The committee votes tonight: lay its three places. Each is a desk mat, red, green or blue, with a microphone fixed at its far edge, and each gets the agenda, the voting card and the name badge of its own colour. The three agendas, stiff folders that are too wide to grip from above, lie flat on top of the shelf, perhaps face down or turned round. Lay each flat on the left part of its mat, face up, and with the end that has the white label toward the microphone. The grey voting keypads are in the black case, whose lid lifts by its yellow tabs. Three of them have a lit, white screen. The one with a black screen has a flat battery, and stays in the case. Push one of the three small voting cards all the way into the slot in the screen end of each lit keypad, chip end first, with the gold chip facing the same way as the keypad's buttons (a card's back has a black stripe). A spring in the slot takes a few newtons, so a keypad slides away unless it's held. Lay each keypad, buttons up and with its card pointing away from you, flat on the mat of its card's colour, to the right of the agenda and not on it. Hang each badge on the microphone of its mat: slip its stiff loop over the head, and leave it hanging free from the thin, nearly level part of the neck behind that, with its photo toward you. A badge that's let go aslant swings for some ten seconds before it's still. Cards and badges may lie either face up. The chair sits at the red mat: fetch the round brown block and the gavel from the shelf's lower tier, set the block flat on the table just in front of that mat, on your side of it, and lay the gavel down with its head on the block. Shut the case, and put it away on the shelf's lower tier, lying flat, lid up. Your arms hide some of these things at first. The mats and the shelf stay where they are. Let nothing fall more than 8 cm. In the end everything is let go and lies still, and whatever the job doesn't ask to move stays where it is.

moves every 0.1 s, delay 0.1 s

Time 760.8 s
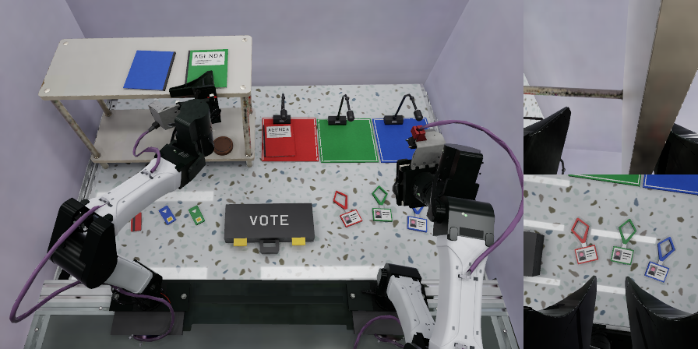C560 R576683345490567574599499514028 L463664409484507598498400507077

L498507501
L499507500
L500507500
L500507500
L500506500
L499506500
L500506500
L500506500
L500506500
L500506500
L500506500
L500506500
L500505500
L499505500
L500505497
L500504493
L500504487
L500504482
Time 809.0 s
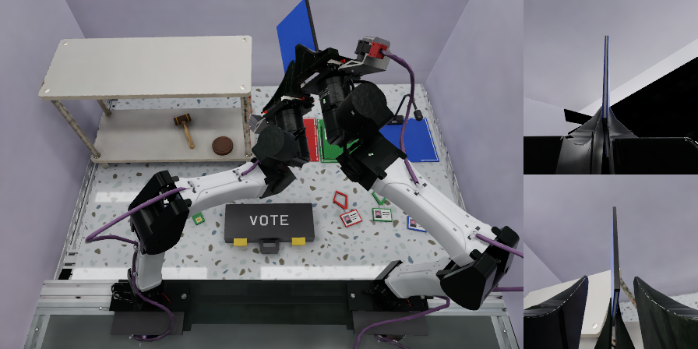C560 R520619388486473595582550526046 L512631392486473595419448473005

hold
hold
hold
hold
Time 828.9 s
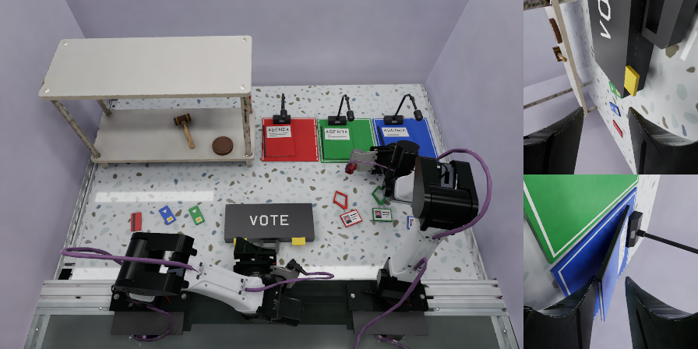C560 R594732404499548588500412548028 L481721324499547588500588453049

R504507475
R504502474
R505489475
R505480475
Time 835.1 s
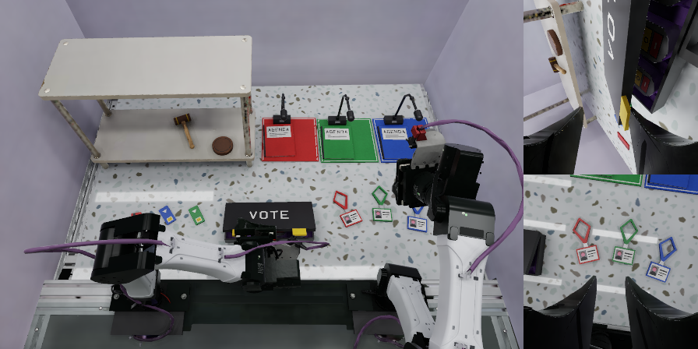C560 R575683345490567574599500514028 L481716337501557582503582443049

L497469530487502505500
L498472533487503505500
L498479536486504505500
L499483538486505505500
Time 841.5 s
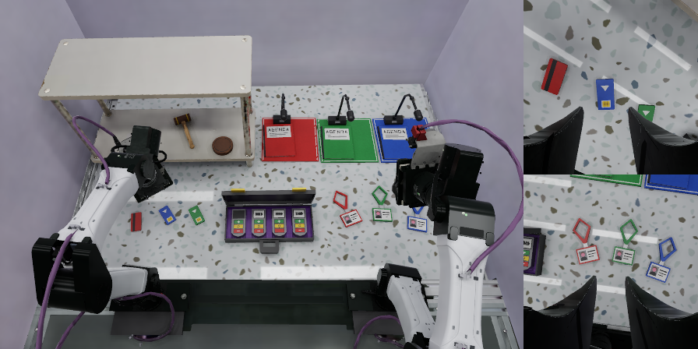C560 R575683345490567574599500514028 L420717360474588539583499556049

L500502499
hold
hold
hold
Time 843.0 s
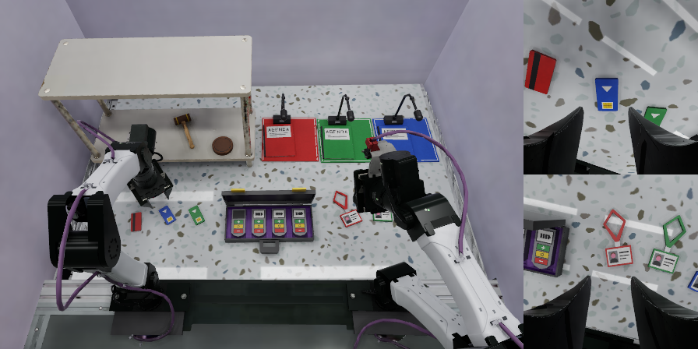C560 R556702348483573566598505520041 L419731359489599513582502558049

R475521515507515501500 L503499500492502492500
R474520513508516502505 L502496500494502494500
R473519513510517502505 L502494499497503496500
R474518511511517501500 L502492500498503497500
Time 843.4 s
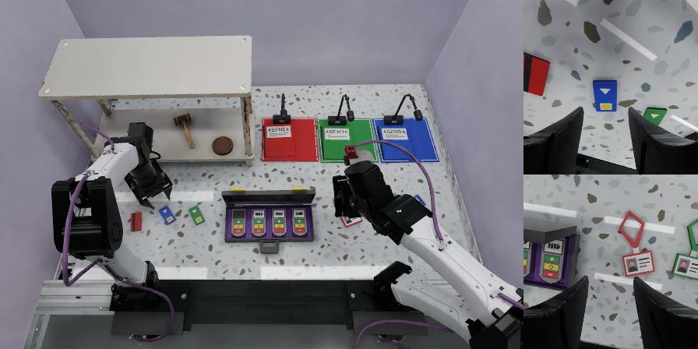C560 R546712349487573567599504515048 L420733359494600506581501558049

R473518507513516501500 L501492501499502498500
R472516505515517501500 L500492501
R474514504516516501500 L500492501
R475512501517514501500 L500494501
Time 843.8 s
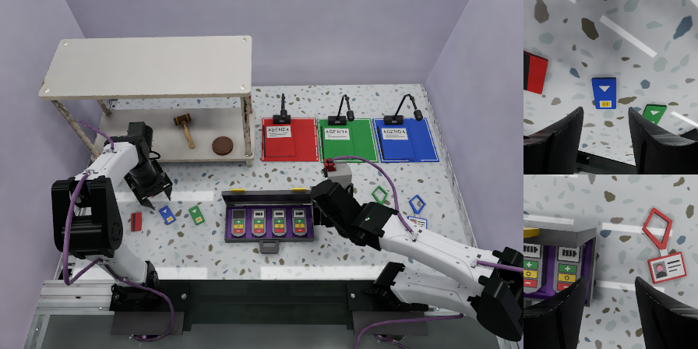C560 R535721346492569572600501510049 L420732359495600506582501557049

R479509500518513501500 L500496500
R482505499518511501500
R486503500517510501500
R493499503514510501500
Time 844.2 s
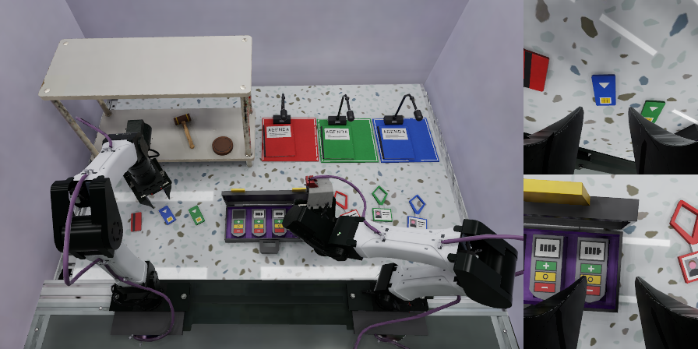C560 R526726344496561579600499506049 L420731359496600505583501556049

R496497503513508501500
R498497502512507500500
R497496501512505500500
R498497500511504499500
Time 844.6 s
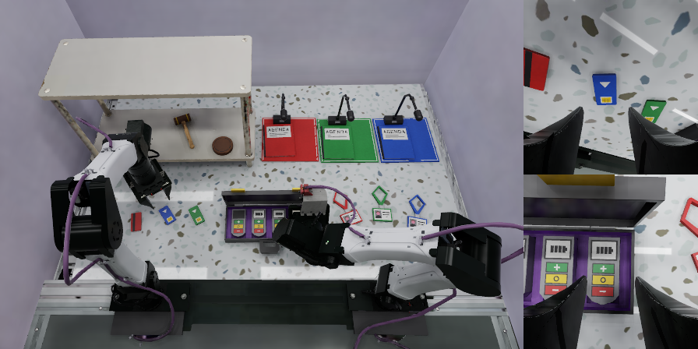C560 R523728342497556583600501503049 L420731358496600505583501556049

R499497501511504499500
R500497501510504498500
R501498500510504497500
R502497501509504497500
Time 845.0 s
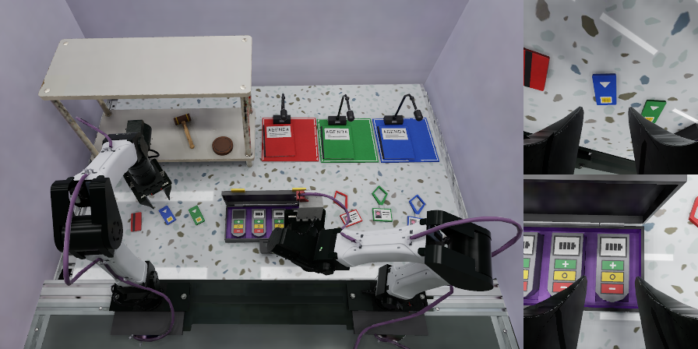C560 R521729341497553585600501503049 L420731358496600505583501556049

R503494503508504498500
R504492505508504499500
R505491505507503499500
R505491505507503498500
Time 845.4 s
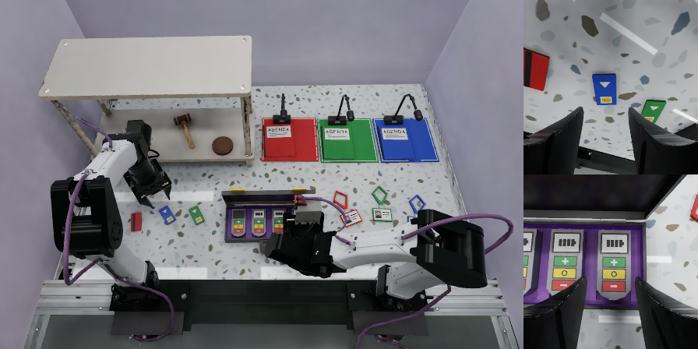C560 R521729341498551586600501502049 L420731358496600505583501556049

R505492504506503498500
R505493504506502498500
R504494503504502498500
R504496502503501498500
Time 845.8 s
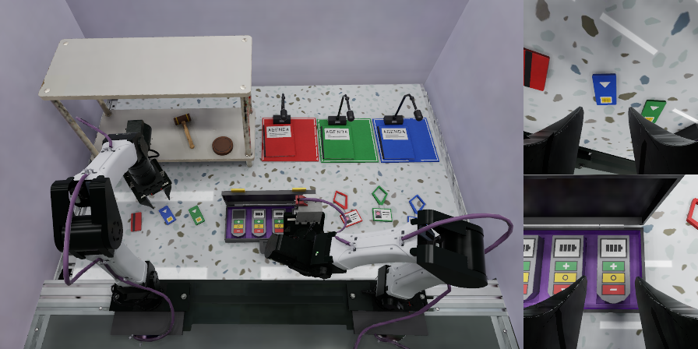C560 R521728342499547588600500501049 L420731358496600505583501556049

R503498501
hold
hold
hold
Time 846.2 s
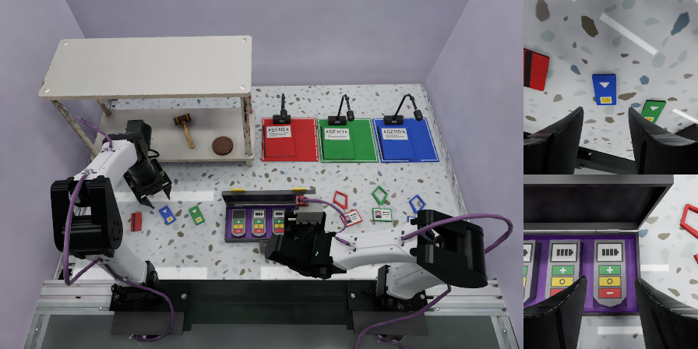C560 R522727342501546589600499500049 L420731359496600505583501556049

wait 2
R499503500 L500504499
R499506501 L500508499
R499510502 L500514497
R499513503 L500519494499498500500
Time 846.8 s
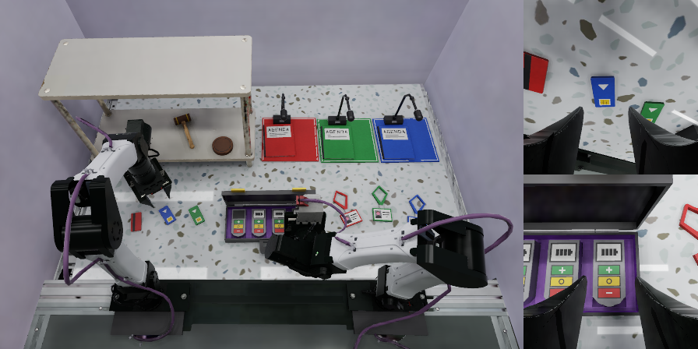C560 R522727342500546589600499500049 L420731360496600507583499556049

R500513503 L500519491
R501512503 L500519490497498500500
R500509503 L500517491
R500509503 L500517491
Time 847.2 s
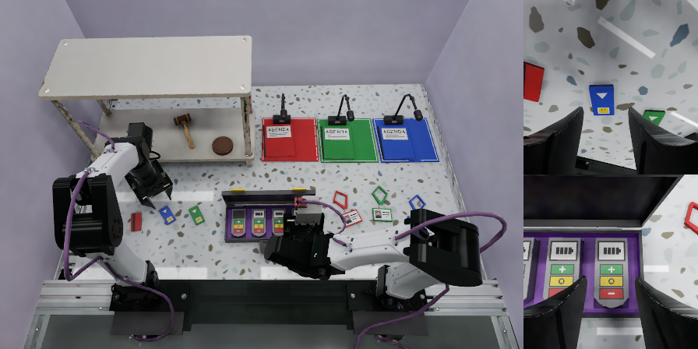C560 R521730342500545589600499501049 L420735360496600507582499557049

R501510503499499500500 L500517489
R502509503 L500517489
R502508502 L500516489498498500500
R501506502 L500516489
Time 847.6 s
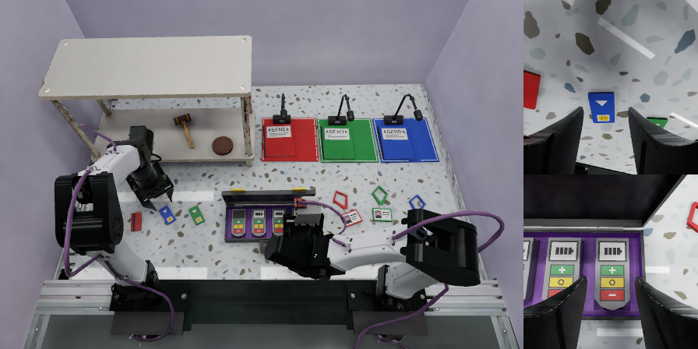C560 R521730343499545589600499501049 L420738360496600507582499557049

R501506501 L500512490
R501506501 L500510491
R501506500 L500508491
R500505500 L500507490497499500500
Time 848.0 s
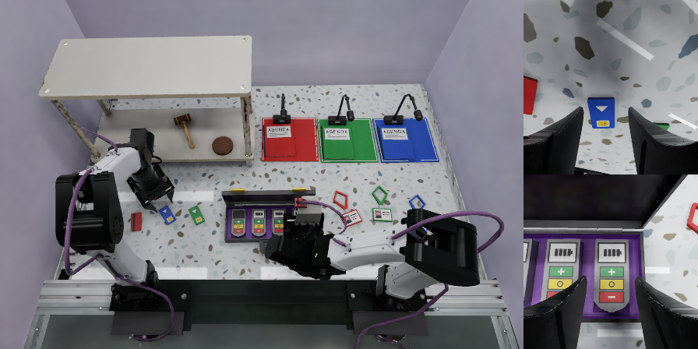C560 R522731343500545589600499501049 L420739360496600508582499558049

R499503499 L500507489497499500500
R500502499 L500507488496499500500
L500506489497499500500
L500503493
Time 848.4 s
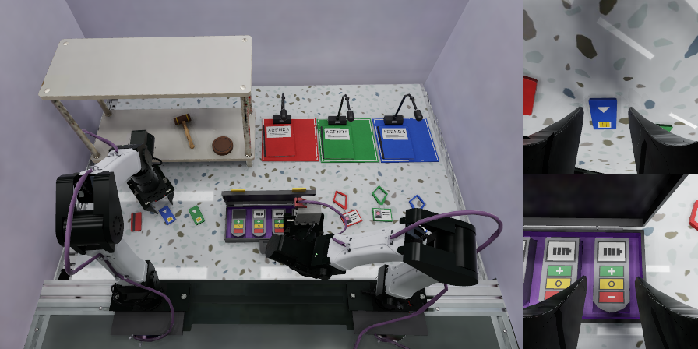C560 R521732343499546589600499501049 L420741358496600506581500558049

L500501497
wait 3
R500501500 L500502501
R500504501 L500504501
R499506501 L500506501
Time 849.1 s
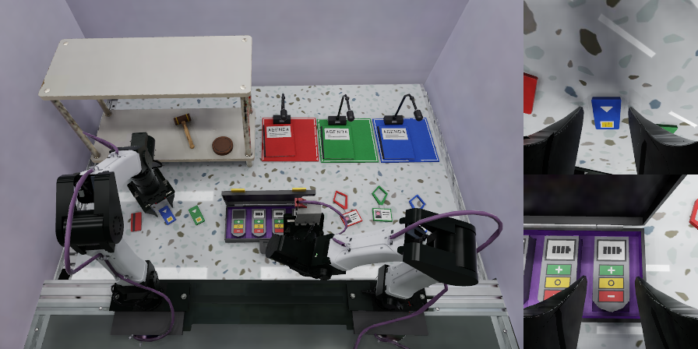C560 R521732343499546589600499502049 L420741357496600506581500559049

R499509501 L500508501
R499508501 L500508501
R499508501 L500506501
R498507501 L500504501
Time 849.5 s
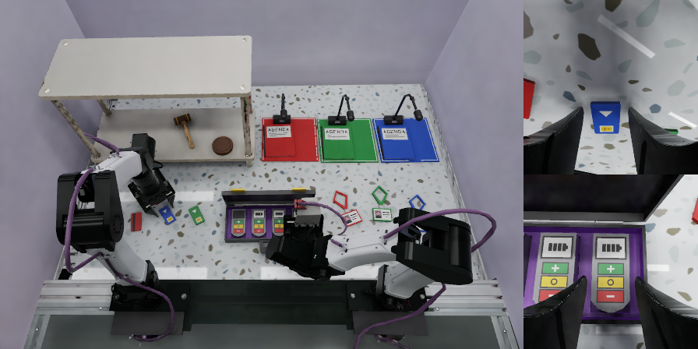C560 R521735343499546589600499502049 L420742357496600506581500559049

R499505501 L500504501
R499504501 L500504501
R500502501 L500504501
L500504501
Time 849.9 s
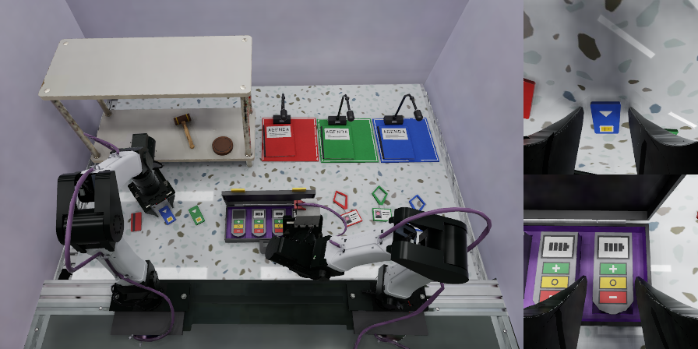C560 R521736343499546589600500502049 L420742357496600506581500559049

L500504501
L500504501
L500504501
L500504501
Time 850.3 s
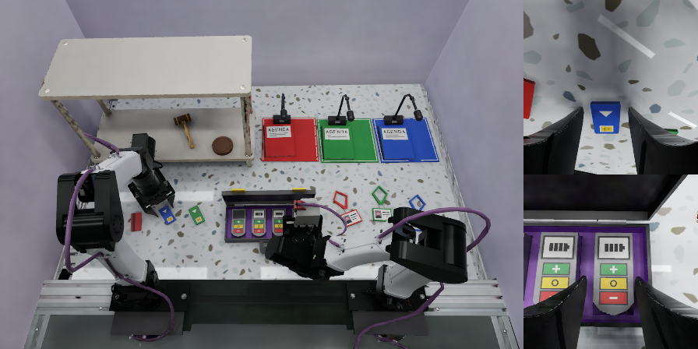C560 R521736343499546589600500502049 L420742357496600506581500559049

L500504501
L500504501
R501501499499500499460 L500504501500500500460
R501501499499500499460 L500504500500500500460
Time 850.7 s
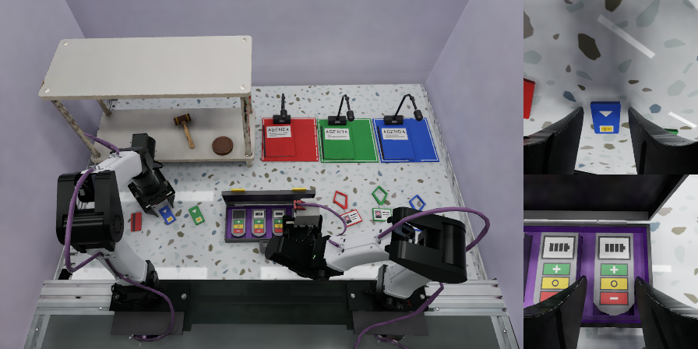C560 R521736343499546589600500501039 L420743358496600506581499559039

R501500499500500499461 L499504500499501500462
R501500499500500499461 L499503498499501500473
R501500499500500499461 L499503498499501500473
L499503499499501500473
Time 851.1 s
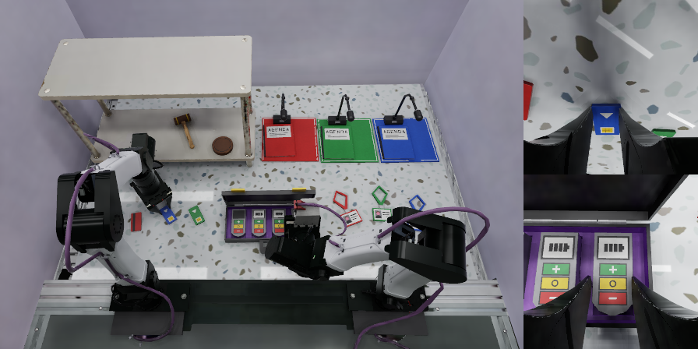C560 R521736343499546589600500501040 L420743358497600506580499559029

R501494500 L499498499
R501489500 L499492499
R499477500 L499481499
R497465500 L500470499
R483458499500495503490 L509459500500499501490
R470456498500491505490 L519450502501496501490
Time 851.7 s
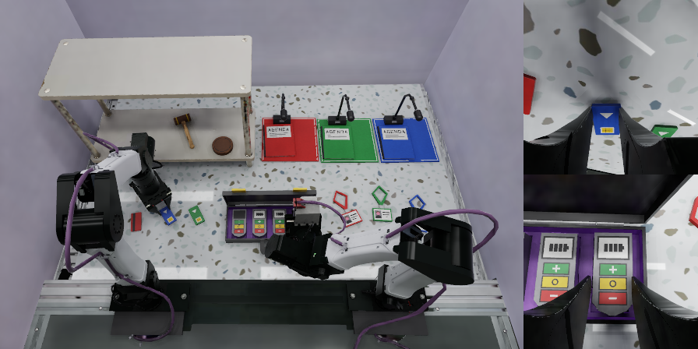C560 R521731343500547588600497502040 L420740357497600503580500559029

R459464495499486505490 L531450502502493502490
R453471492499483504490 L540454499500490502490
R453476491499482504490 L539463496499488502490
R454478492499481505490 L538465495498485502490
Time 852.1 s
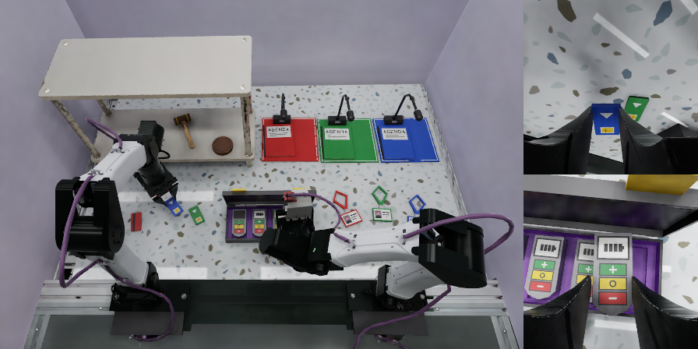C560 R513724342489550586599497514040 L430729359496600505577500564029

R453478494500480506490 L537465496499482502490
R454479495500481507490 L536466498499482502490
R452478496501478507490 L535468499500482502490
R450476497501476507490 L533471498499482502490
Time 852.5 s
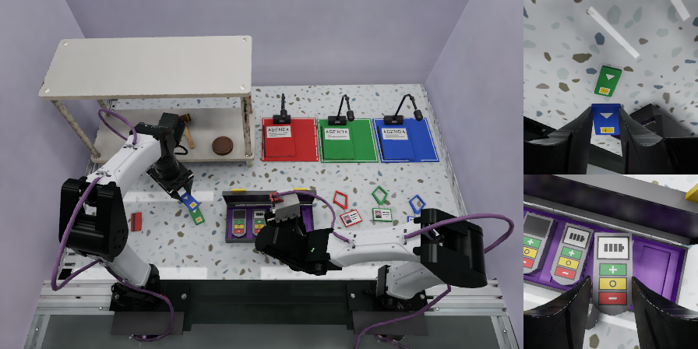C560 R505723340476553581595496530040 L442722359495600504567500574029

R451477499502473507490 L523479497498487502490
R452476501503472507490 L513485496498491502490
R453476502504471508490 L503490495498495502490
R454476501504470509490 L501490496499497502490
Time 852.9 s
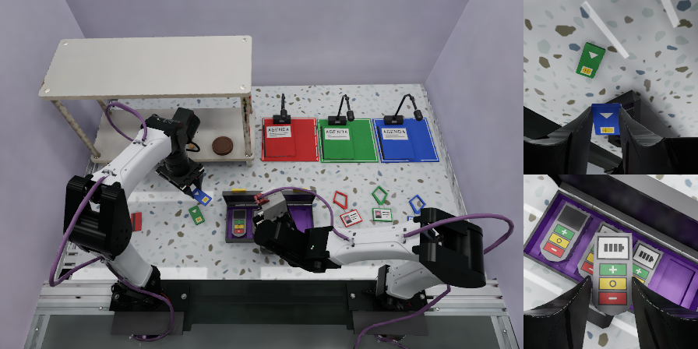C560 R497722339459555573585495552040 L447719359494600502559502581029

R451475499504470510490 L501490497
R450474497504470511490 L501490498
R457475496504477511490 L501491499
R457470495504480513490 L502494499
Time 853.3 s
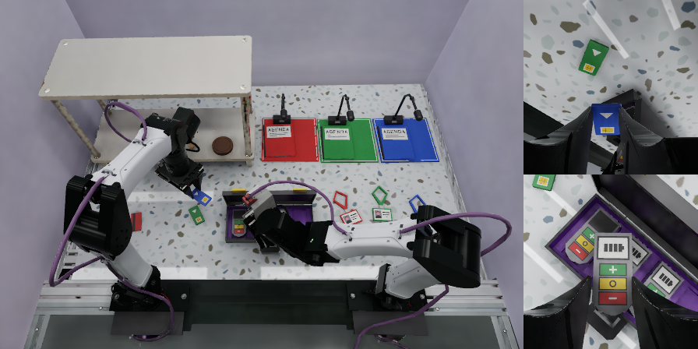C560 R490724339444558560571496571040 L447717359493600502558503582029

R457465496504483515490 L501497499
R458462499504486516490
R464464502504490515490 L503499498
R470466503504493514490 L506499497
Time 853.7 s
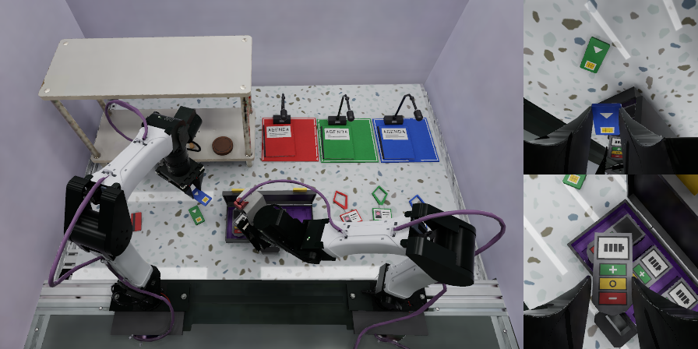C560 R485723337436557551561498579040 L447717358492600501558504581029

R475468504505495513490 L508499495
R477469504505497513490 L508499494
R477468505505498513490 L507499494
R478469505504498513490 L507499493
